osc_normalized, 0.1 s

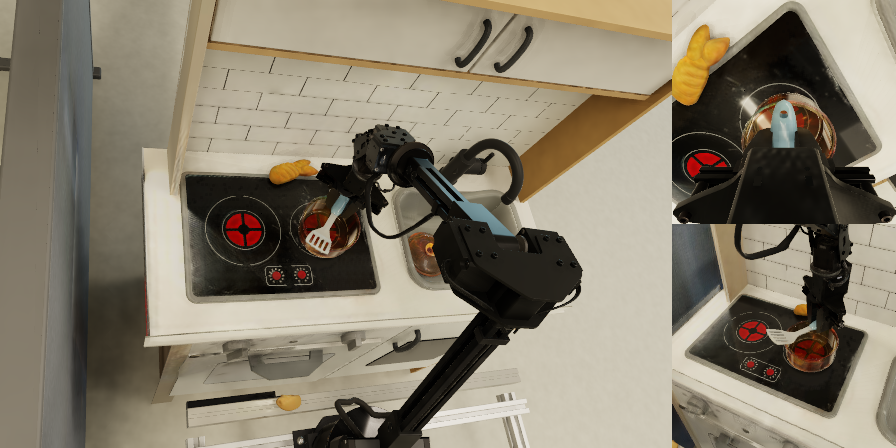R 327 -40 137, 0 -1 -100, -57 -82 0, 19. Camera -3 249 765, 40 -37 -84, -15 -93 34

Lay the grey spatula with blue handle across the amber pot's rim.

[-0.002, 0.000, -0.026, 0.002, 0.009, -0.002, 1.00]
